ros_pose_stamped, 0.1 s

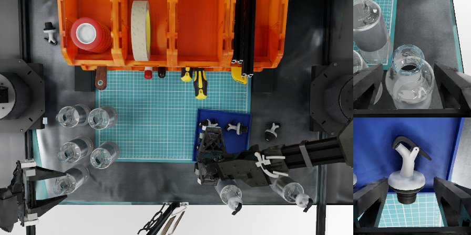R -149 -72 27, 1 14 -99, -100 8 0, 46. L -227 292 127, 2 -85 -53, -100 -1 -2, 51. Camera -1 4 866, -7 0 -100, 1 -100 0
right_pose: {position: {x: -0.1488, y: -0.0723, z: 0.0274}, orientation: {x: -0.678, y: 0.731, z: 0.051, w: 0.052}}
right_gripper: {position: 0.0462}
left_pose: {position: {x: -0.2269, y: 0.2917, z: 0.1265}, orientation: {x: 0.619, y: -0.618, z: 0.352, w: 0.333}}
left_gripper: {position: 0.0506}

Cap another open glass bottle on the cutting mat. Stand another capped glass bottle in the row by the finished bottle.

right_pose: {position: {x: -0.1455, y: -0.0759, z: 0.0226}, orientation: {x: -0.676, y: 0.734, z: 0.046, w: 0.050}}
right_gripper: {position: 0.0467}
left_pose: {position: {x: -0.2279, y: 0.2888, z: 0.1235}, orientation: {x: 0.621, y: -0.617, z: 0.349, w: 0.336}}
left_gripper: {position: 0.0438}
